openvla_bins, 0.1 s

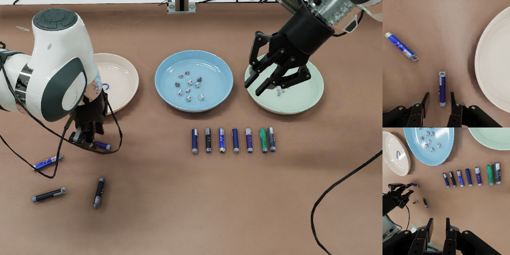R 125 -82 825, -59 65 48, 80 54 25, 25. L -217 23 958, -3 55 83, 30 -79 53, 39. Camera 854, 1 -55 -83

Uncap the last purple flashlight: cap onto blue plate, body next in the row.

128 128 128 128 128 128 74 128 129 130 128 128 128 113
